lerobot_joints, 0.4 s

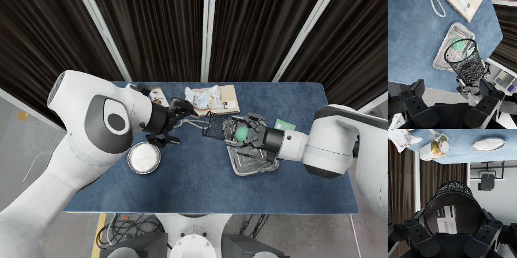R joints -22 2 9 -151 91 99 -18, 445 -114 228, 31 94 -14, -95 31 0, 79. L joints 2 -23 -16 -146 -57 125 -63, 414 26 306, 9 -64 -76, 60 -57 56, 85. Camera 187 -10 854, 38 2 -92, 2 -100 -2
{"right_j1.pos": -22.0, "right_j2.pos": 2.2, "right_j3.pos": 8.7, "right_j4.pos": -151.1, "right_j5.pos": 90.7, "right_j6.pos": 99.5, "right_j7.pos": -18.1, "right_grip.pos": 93, "left_j1.pos": 2.3, "left_j2.pos": -23.2, "left_j3.pos": -16.0, "left_j4.pos": -146.5, "left_j5.pos": -57.2, "left_j6.pos": 125.2, "left_j7.pos": -62.8, "left_grip.pos": 100}

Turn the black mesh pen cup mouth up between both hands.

{"right_j1.pos": -22.0, "right_j2.pos": 2.2, "right_j3.pos": 8.6, "right_j4.pos": -151.1, "right_j5.pos": 90.7, "right_j6.pos": 99.5, "right_j7.pos": -18.1, "right_grip.pos": 46, "left_j1.pos": 0.3, "left_j2.pos": -21.7, "left_j3.pos": -22.4, "left_j4.pos": -147.1, "left_j5.pos": -66.6, "left_j6.pos": 135.6, "left_j7.pos": -74.8, "left_grip.pos": 100}
